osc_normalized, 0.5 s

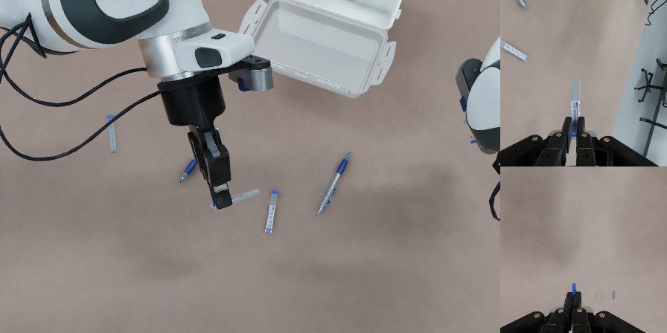R 384 -383 107, 16 0 -99, 97 18 15, 3. L 254 29 171, -67 -24 -71, -65 -29 71, 10. Camera 0 -3 799, 43 -1 -90, 0 -100 1

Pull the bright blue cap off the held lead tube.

[0.107, -0.301, -0.163, -0.055, 0.155, -0.037, 1.00, 0.000, 0.000, 0.000, 0.000, 0.000, 0.000, 0.81]
